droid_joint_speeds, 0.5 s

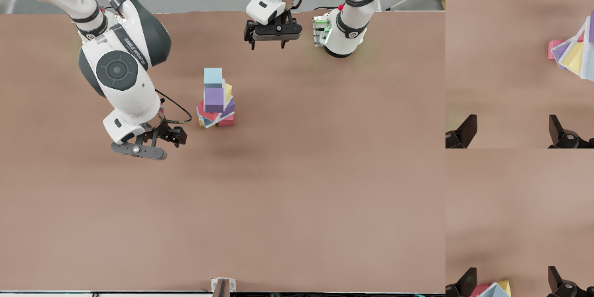R joints 25 23 8 -84 -4 107 44, 574 -162 307, 0 0 -100, -16 -99 0, 86. L joints -28 -19 -26 -133 -8 116 -51, 258 149 316, 0 0 -100, 4 -100 0, 86. Camera 856 27 1053, -33 -2 -94, 0 100 -2

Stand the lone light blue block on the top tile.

[0.00, 0.00, 0.00, 0.00, 0.00, 0.00, 0.00, 0.00, 0.00, 0.00, 0.00, 0.00, 0.00, 0.00, 0.00, 0.00]
